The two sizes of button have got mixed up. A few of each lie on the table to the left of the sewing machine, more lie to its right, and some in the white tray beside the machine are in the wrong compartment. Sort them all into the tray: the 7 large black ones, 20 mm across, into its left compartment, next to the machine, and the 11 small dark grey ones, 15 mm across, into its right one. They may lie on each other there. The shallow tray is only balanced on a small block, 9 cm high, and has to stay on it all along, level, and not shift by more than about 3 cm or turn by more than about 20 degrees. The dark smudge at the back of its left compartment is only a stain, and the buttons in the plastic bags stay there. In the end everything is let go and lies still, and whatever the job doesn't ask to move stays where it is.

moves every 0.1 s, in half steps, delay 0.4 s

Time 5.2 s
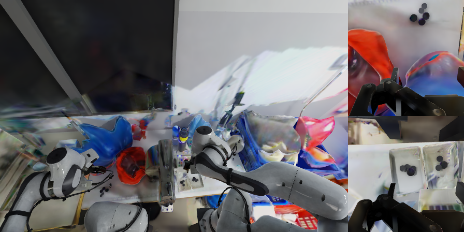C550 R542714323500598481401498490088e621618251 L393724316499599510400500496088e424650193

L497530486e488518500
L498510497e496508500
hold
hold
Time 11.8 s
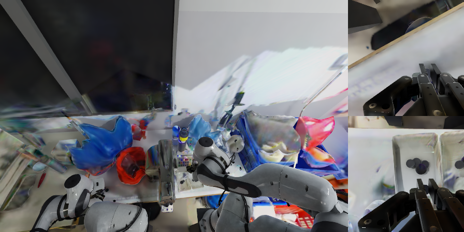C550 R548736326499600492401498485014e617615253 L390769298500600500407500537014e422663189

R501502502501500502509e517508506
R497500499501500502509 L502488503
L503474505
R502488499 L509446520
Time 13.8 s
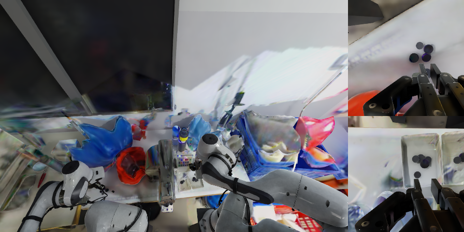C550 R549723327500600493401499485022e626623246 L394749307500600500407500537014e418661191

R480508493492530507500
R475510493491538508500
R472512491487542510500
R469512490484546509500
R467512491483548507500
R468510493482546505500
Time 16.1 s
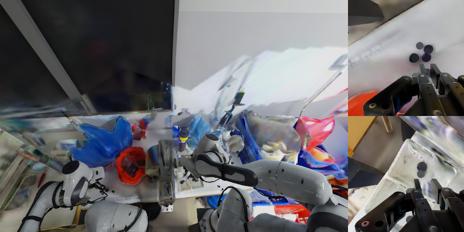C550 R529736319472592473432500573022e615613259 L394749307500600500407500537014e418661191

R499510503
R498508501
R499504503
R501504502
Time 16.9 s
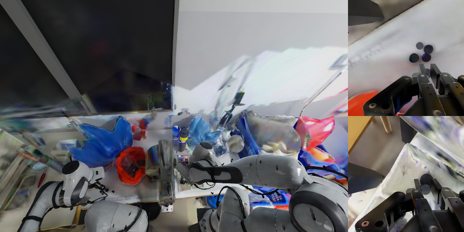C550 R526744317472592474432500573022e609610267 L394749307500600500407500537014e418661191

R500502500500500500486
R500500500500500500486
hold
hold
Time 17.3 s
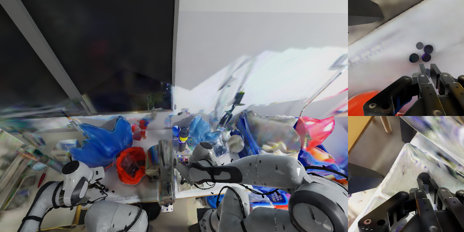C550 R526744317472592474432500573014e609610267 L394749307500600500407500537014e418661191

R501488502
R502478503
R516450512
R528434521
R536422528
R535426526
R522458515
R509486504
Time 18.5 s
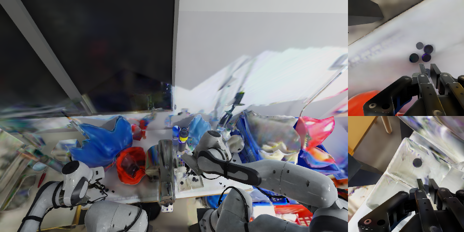C550 R533727323471592473432500573014e618615254 L394749307500600500407500537014e418661191

hold
hold
hold
hold
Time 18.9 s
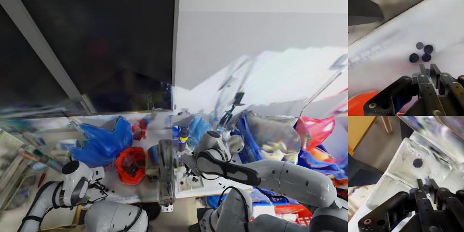C550 R533727323471592474432500573014e618615254 L394749307500600500407500537014e418661191

hold
R510504501505494497490
R518508504510488494490
R528512505515480489490
R533512506516476488490
R539518508519472485490
R544522509522468483490
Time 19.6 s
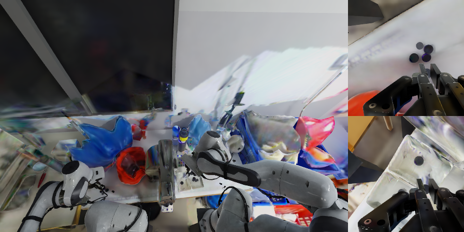C550 R535728324475594476428499570014e618615253 L394749307500600500407500537014e418661191

R542532509520470482490
R536538507516474484490
R522546506510482490490
R513548507506490494490
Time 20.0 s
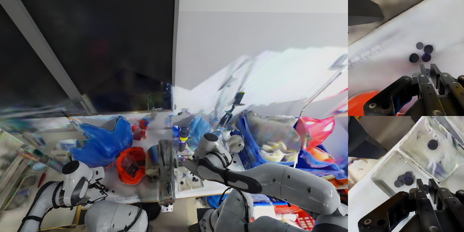C550 R543731325490598485415499553014e617615250 L394749307500600500407500537014e418661191

R503534505
R502518503e497494523
R498506501501500502514e510504510
R497504499500500500508
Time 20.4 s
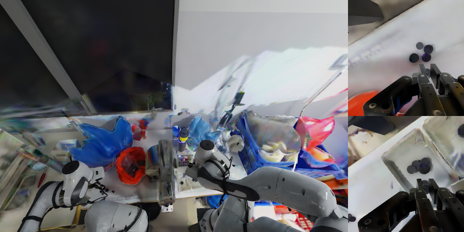C550 R548739326500600493409503541014e614614250 L394749307500600500407500537014e418661191

R496502497498500501508
hold
R498490501
R497476499
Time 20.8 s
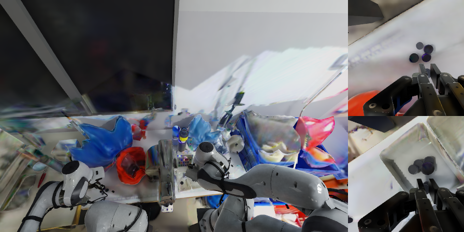C550 R549741327500600494409503541023e612612253 L394749307500600500407500537014e418661191

R497446499
R498426497
R501420497e554546461
R503426496e542538472
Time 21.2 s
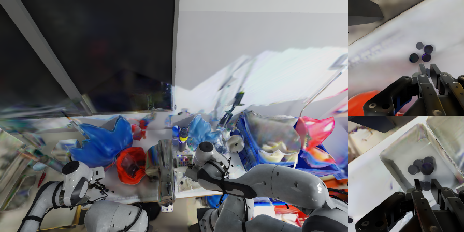C550 R549740327500600493409503541022e614614251 L394749307500600500407500537014e418661191

R498460497
R496488497
R496508497
R496504500
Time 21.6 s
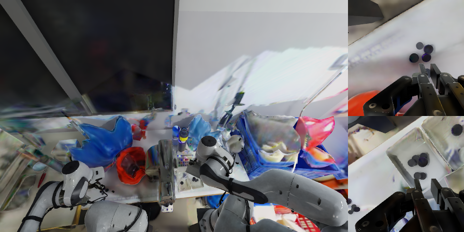C550 R549724327500600493409503541022e621620245 L394749307500600500407500537014e418661191

hold
hold
R499504498499508498505
R498508497500518496505
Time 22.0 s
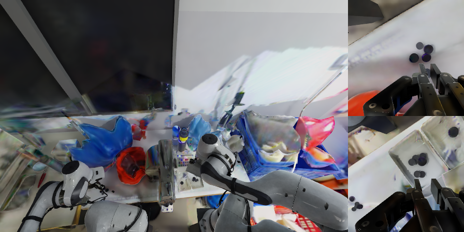C550 R549723327500600493409503541022e623621244 L394749307500600500407500537014e418661191

R500512496499530494500
R499516494499536494500
R501520493499542494500
R498520492500546491500
R499518494500542491500
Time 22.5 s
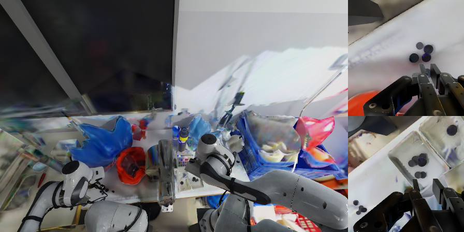C550 R549724326502600492415506553027e621620245 L394749307500600500407500537014e418661191

R500516496500536491500
R500512496502526495500
R500508496500518496500
R499504498501510497500e502500503
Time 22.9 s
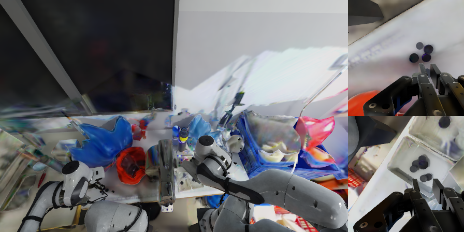C550 R549728325505599490437511577027e616616245 L394749307500600500407500537014e418661191

Re506500506
hold
hold
hold
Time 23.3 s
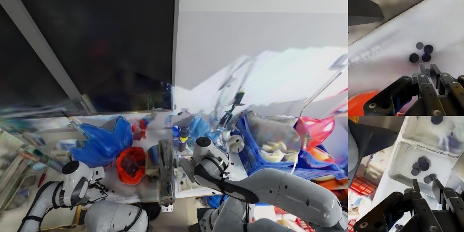C550 R549730324507599489449513585027e612614246 L394749307500600500407500537014e418661191

hold
R489534492
R475570484
R472578483
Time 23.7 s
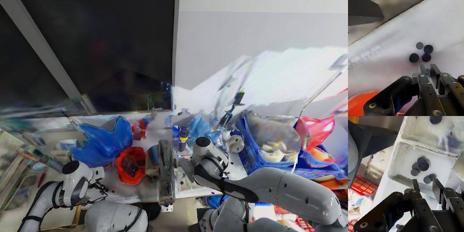C550 R549730324507599490449513585027e611613248 L394749307500600500407500537014e418661191

R480554493
R492522502
R497516499
R498512501
R498510501
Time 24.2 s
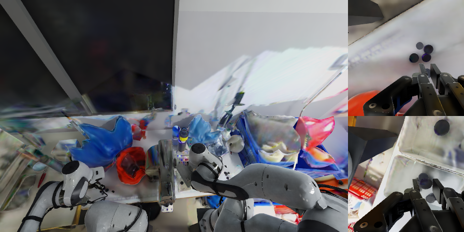C550 R544742321507599490449513585027e606609255 L394749307500600500407500537014e418661191

R500506500
R500504500e507502508
R500502500501500502473e508502507
R500502500501500502473
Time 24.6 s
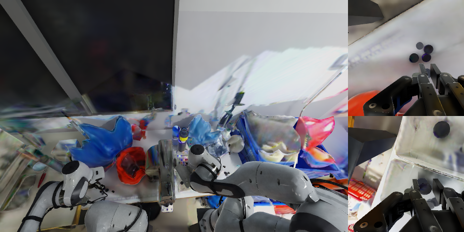C550 R544744321507599489449513585027e603608257 L394749307500600500407500537014e418661191

R499502498500500500477
R500502500500500500482
R500500500500500500482
R500500500500500500482
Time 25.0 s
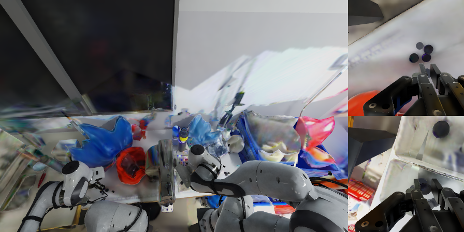C550 R544744321506599490449512585018e604608258 L394749307500600500407500537014e418661191

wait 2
R500488500
R503478501e530514488
R513452507e553528468
R523434512
R527424515
R528426514
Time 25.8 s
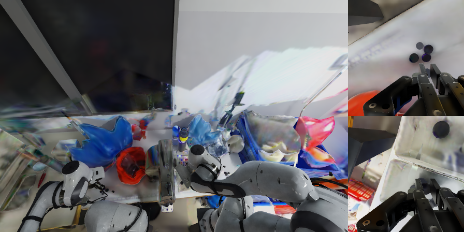C550 R544743321507599490449512585018e607609256 L394749307500600500407500537014e418661191

R516456507
R507486501
R498504497
hold
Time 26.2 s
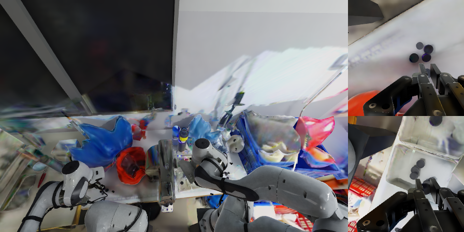C550 R549729324506599490449512585018e615615249 L394749307500600500407500537014e418661191

hold
hold
hold
R492500498497490504490
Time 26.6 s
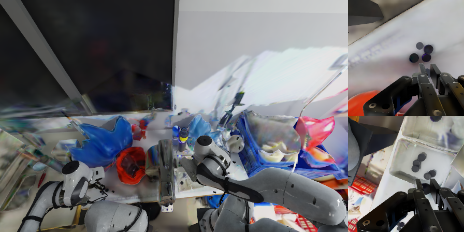C550 R550727325507599490449512585018e617616247 L394749307500600500407500537014e418661191

R486504496497480506490
R476506495497470511490
R472508495498462513490
R465510495499454514490
R463512496498450517490
R462512494499450519490
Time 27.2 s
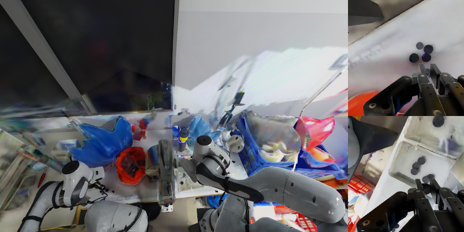C550 R547728324504599489437511577018e619617249 L394749307500600500407500537014e418661191

R464512493501450518490
R462514494503448517490
R462516494501448518490
R466526496503454517490e512508550
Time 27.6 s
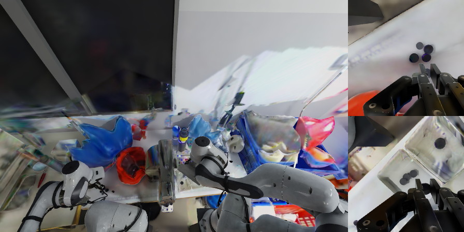C550 R539730323497599488413504550018e622618255 L394749307500600500407500537014e418661191

R470532496503460514490e505504550
R477544497503472510490
R486550499501482506490
R495538503502492503490
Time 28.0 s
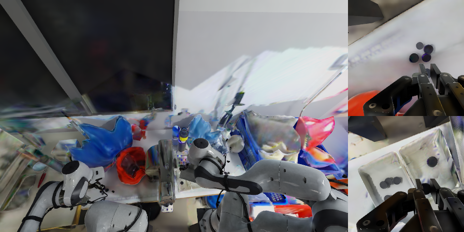C550 R531733321490599486401492514018e624618263 L394749307500600500407500537014e418661191

R497522502
R501506502501500502514
R501504502500498500509
R500502500500498500509
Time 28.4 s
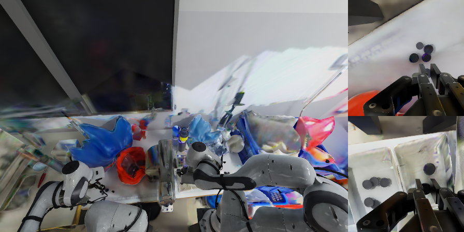C550 R528741320487598486401487499018e622617270 L394749307500600500407500537014e418661191

Re510508510
R500490500e523516501
R500476500
R504448500
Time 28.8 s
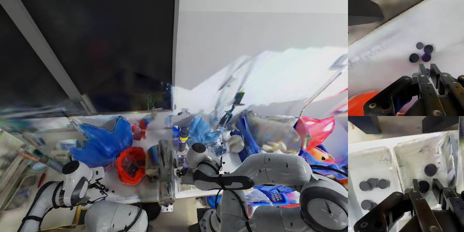C550 R528742320487598486401486499027e621617272 L394749307500600500407500537014e418661191

R512428500
R512418498
R514424497
R505460497
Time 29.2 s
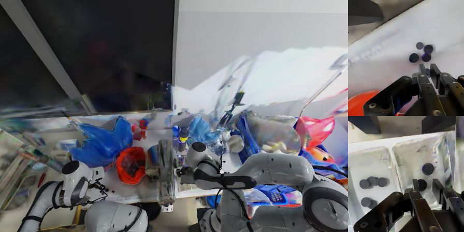C550 R528737321486598486401486499027e626621270 L394749307500600500407500537014e418661191

R502488499
R499506498
hold
hold
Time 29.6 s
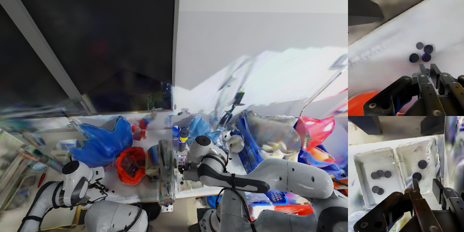C550 R530723321486598486401486499027e634627264 L394749307500600500407500537014e418661191

hold
R523504503497500499500 L515482503
R544508505495502496500 L532462507497500499490
R578512509491502492500 L552436510493500499490
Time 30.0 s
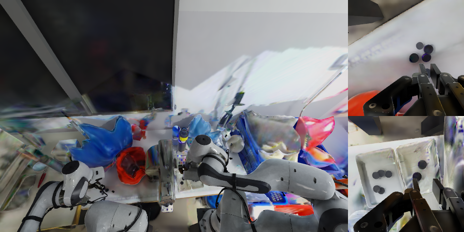C550 R530723320486598486401486499027e634628262 L394749307500600500407500537014e418661191

R594514509490500490500 L561424511491500500490
R610518511489500488500 L574408518491500500490
R615518513489502488500 L583400517491498500490
R616524515492502491500 L583394517489498501490
R615530520497502490500 L583394517488500500490
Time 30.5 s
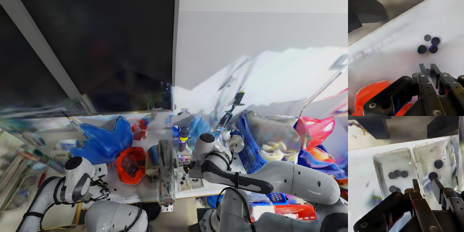C550 R544726322492598480400492501027e635629257 L403738309500600497407502537014e416660193

R611540525505502493500 L584394519488500500490e436450570
R607546527509504495500e497514454 L584396519488500500490e445440577
R605552531515504498500e500522447 L584396519488500500490
R602556530519504501500 L583396520490500499490
